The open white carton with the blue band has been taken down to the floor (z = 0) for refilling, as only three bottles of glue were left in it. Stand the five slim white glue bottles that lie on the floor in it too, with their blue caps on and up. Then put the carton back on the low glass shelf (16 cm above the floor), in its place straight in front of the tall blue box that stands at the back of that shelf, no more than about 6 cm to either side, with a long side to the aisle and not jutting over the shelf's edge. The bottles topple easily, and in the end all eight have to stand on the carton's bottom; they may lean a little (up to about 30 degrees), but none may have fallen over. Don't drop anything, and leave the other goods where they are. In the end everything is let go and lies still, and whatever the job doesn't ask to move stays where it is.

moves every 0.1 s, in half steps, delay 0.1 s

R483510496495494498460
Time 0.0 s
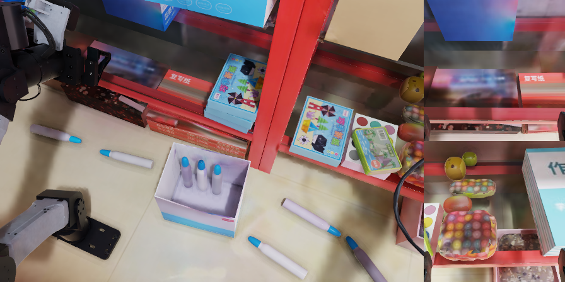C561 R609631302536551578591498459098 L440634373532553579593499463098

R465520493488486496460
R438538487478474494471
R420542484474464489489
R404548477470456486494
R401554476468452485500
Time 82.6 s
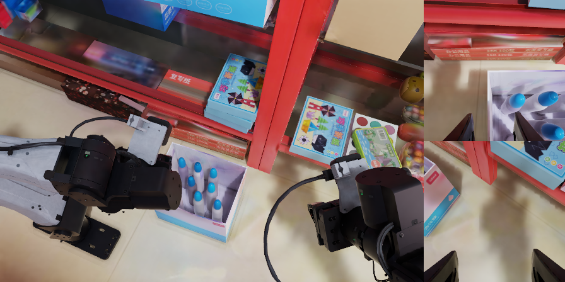C561 R551652301484577561597499526057 L476664329528569567594496465032

L485528500498500512500
L487528499498500510500
L491520499497500508500
L493512499
L497508497
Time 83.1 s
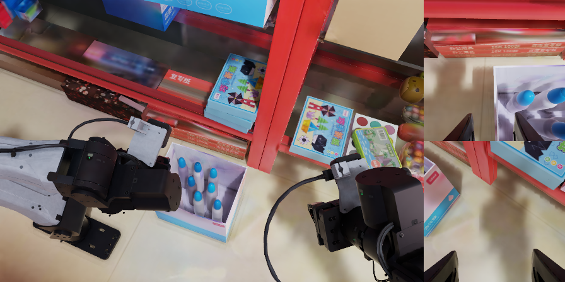C561 R551652301484577561597499526057 L475667329525570567594500465032

L499506498
hold
hold
hold
L500514500
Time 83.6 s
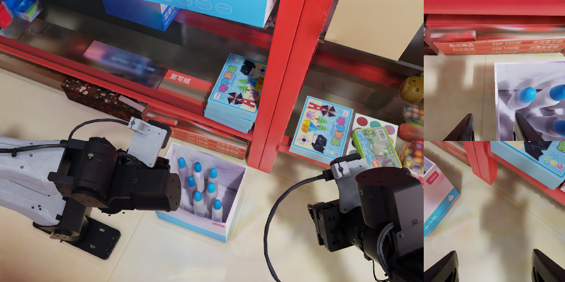C561 R551652301484577561597499526057 L475668329525571566594500465032

L500528500
L500536500
L503534501
L504530500
L504526500
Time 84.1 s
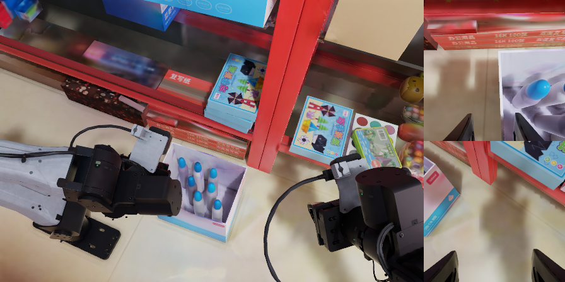C561 R551652301484577561597499526057 L474674329523571566594502465032

L504518500
L502514499
L506506500
L508502499
L510498498500500496494
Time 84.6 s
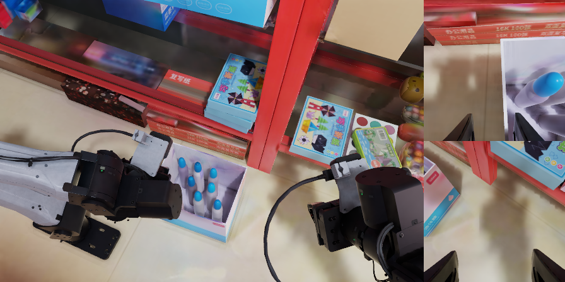C561 R551652301484577561597499526057 L473678329523572566594503465032

L510498498500500496494
L510498498500500496493
L510498498
L508496499500500496493
L508496499500500496495
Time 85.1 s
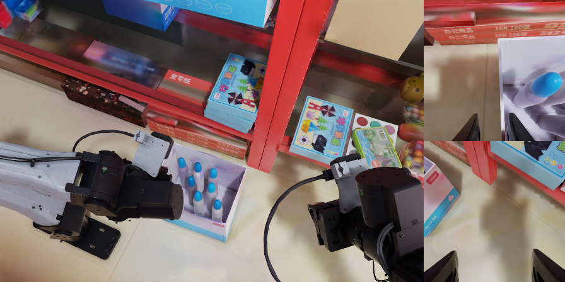C561 R551652301484577561597499526057 L474678329523572566594503465022

L506496498501500497480
L506496498501500497482
hold
hold
L500494500
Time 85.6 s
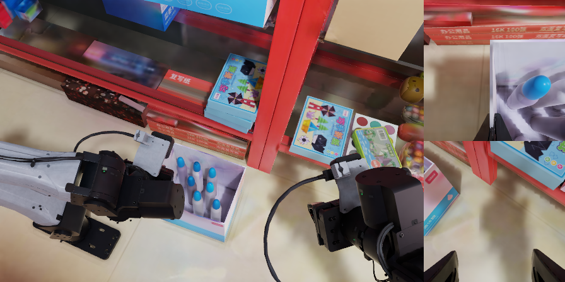C561 R551652301484577561597499526057 L475678329524571566594499466002

L500490500501500497500
L501484502500500496499
L503478501500500494499
L503470501499502492499
L503464501499502492499
L503460501499502492499
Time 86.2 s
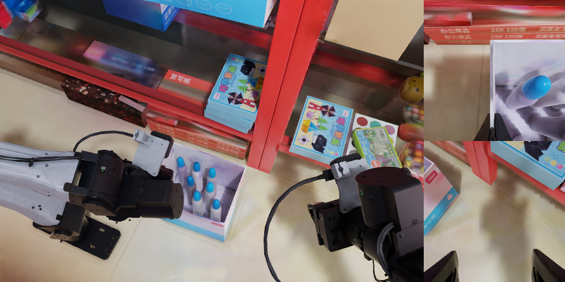C561 R551652301484577561597499526057 L475677329525571565594499466002

L506458500499502492499
L511460500500500489499
L513460499499500487499
L513462501498500486499
L515464500500498485499
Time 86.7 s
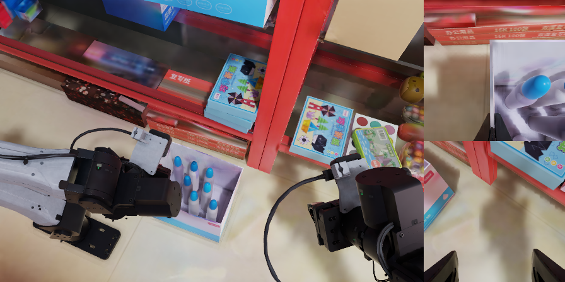C561 R551652301484577561597499526057 L473676328523572565594502465002

L513466501500498485499
L513466501500498485499
L513466501500498485499
L513468501500498485499
L512472504500496485499
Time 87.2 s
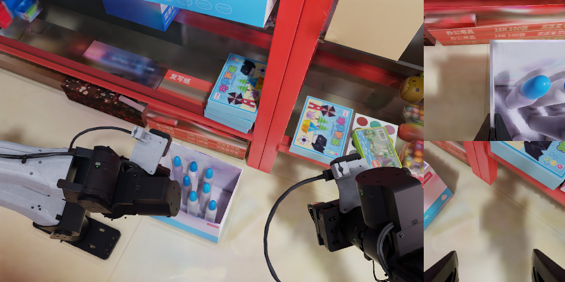C561 R551652301484577561597499526057 L473675328524573564593502464002

L509478505502496488499
L504488505501496493499
L502494504
L502496504
L502496504
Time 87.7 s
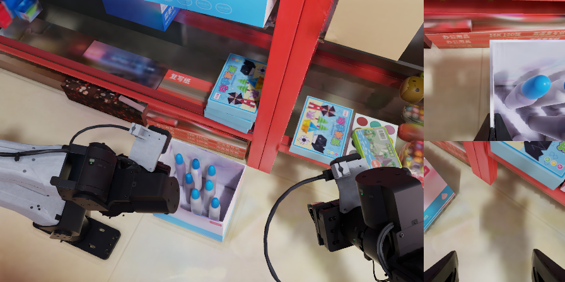C561 R551652301484577561597499526057 L475672328526572564593497464002

L502496504
L502496504
hold
hold
hold
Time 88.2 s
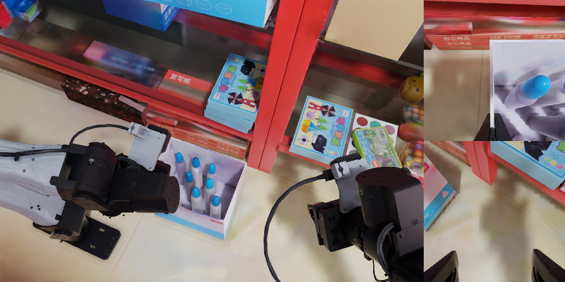C561 R551652301484577561597499526057 L475672328527571565594497465002

hold
L501494502
L501486502
L498476505500504500499
L494470507
L485462511500506504499
L480456510500508506499
L475450513500510504499
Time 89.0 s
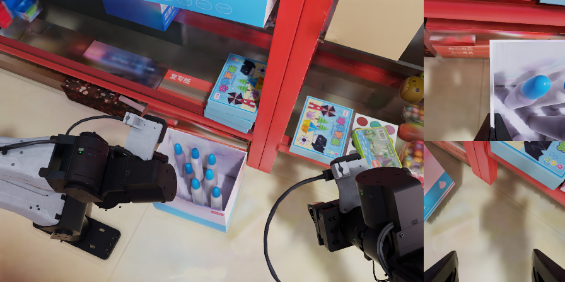C561 R551652301484577561597499526057 L474664331528570566594495466002

L469446515498510505499
L460444519496510506499
L455442521497512508499
L446442520497512508499
L440442518495512509499
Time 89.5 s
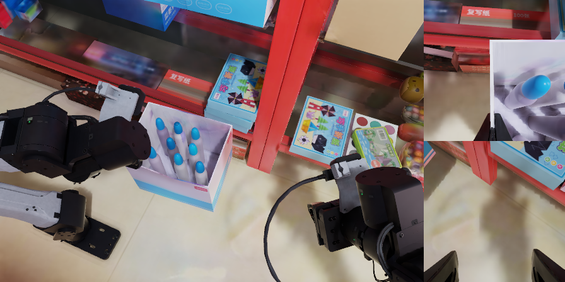C561 R551652301484577561597499526057 L465650337528569567595493468002

L436444513493510509499
L437446511493510509499
L441454505490508508499
L449462502490508506499
L458470498490508506499
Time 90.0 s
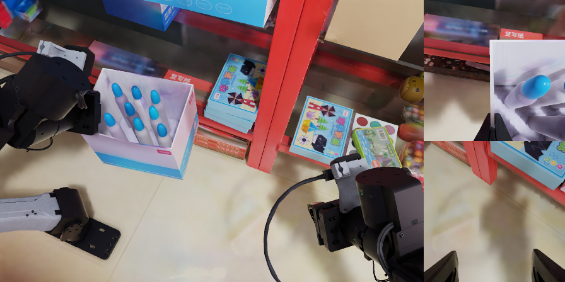C561 R551652301484577561597499526057 L445634345518567572598495480002

L468474496489510505499
L474478495488508503499
L481482501487508499499
L489488509487508499499
L495492515486510497499
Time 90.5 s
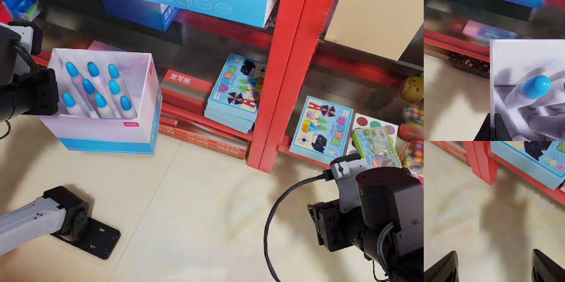C561 R551652301484577561597499526058 L431625346505566575600497496002

L504498520485516495499
L511500526486518493499
L515504531489522489499
L515506535491522489499
L510510546493524488499
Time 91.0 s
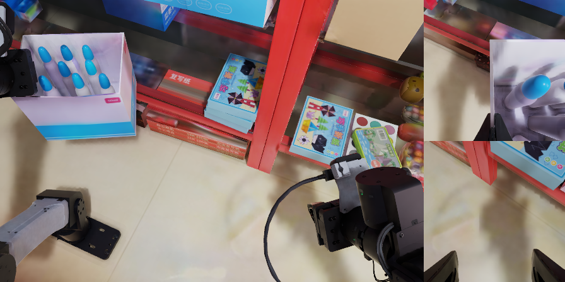C561 R551652301484577561597499526058 L420622350492570571599501510002

L510508556496526486499
L508514566498530486499
L508518570498532484499
L509526574498536484499
L510532576499540483499
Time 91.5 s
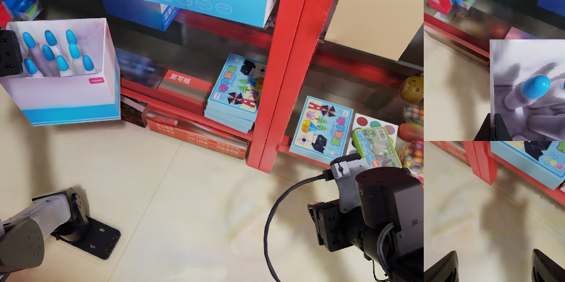C561 R551652301484577561597499526058 L411623361490572569599502512002

L515538574499540483499
L520542565499540481499
L528550558498540479499
L529554555497538477499
L534550546497536477499
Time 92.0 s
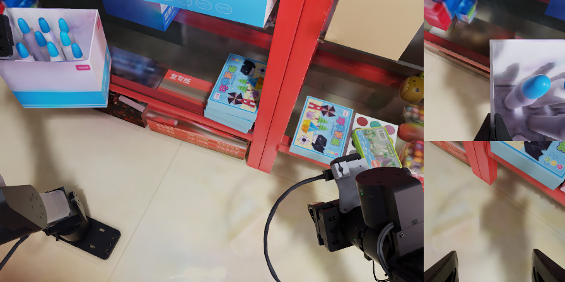C561 R551652301484577561597499526058 L404626373494571570600503506002

L538546540497536477499
L540542533498534479499
L542538528500530478499
L543534521499528477499
L546530516499526477499
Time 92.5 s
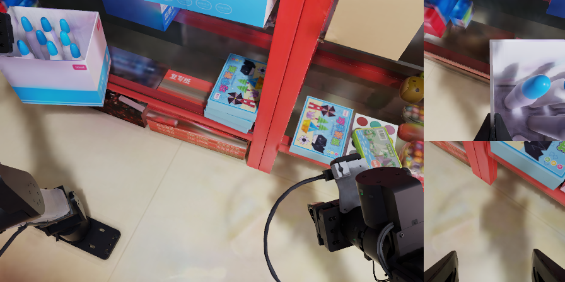C561 R551652301484577561597499526058 L402630378497572570600504500002

L547530513499526477499
L546528511499524477499
L546528511499524477499
L546528511499524477499
L546522516500522478499
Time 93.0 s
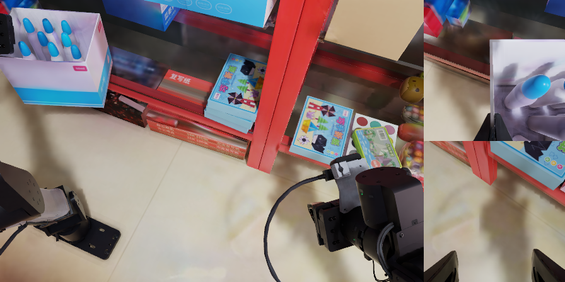C561 R551652301484577561597499526058 L403633378500573569600502497002

L544510518501520482499
L543502525505516485499
L545500531505514487499
L548502537504514490499
L547508539502510488499
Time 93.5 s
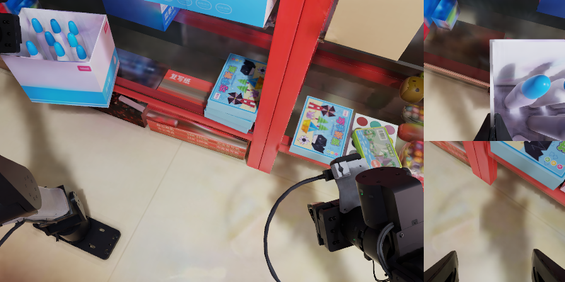C561 R551652301484577561597499526058 L406634383505572569600501493002

L543510541501508491499
L543510541501506491499
L541510537499506492499
L538510534499504492499
L532510530498504494499
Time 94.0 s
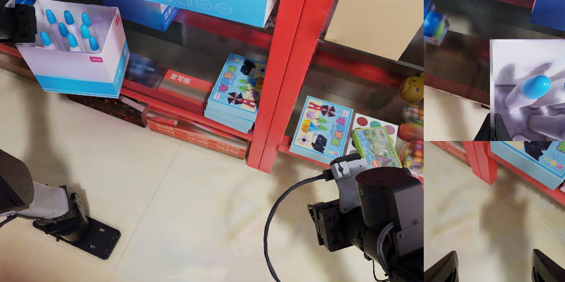C561 R551652301484577561597499526058 L410636390505572570600501491002

L529508527498504496499
L524508522498506496499
L524508521497506499499
L521506515497506499499
L518506512497506499499
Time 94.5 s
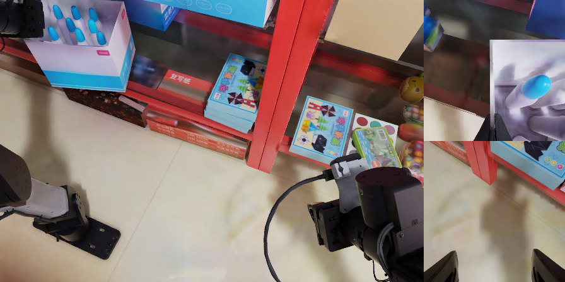C561 R551652301484577561597499526058 L412636394506571570600499492002

L516506508497506499499
L516506508497508499499
L516506508497508499499
L516506508497508499499
L516506506497506499499
L512506504498506501499
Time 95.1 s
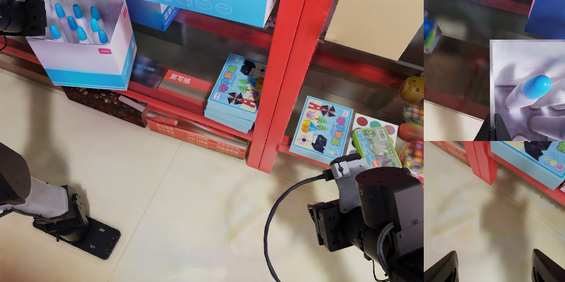C561 R551652301484577561597499526058 L413636395506571570600499492002

L509506501
L506504500
L506504498
L506504498
L504504498
L504504498
L504504498
L504504498
L504504498
L504504498
L504504498
L504504498
L504504498
L504504498
L504502498497502499514
L501502497497500499513
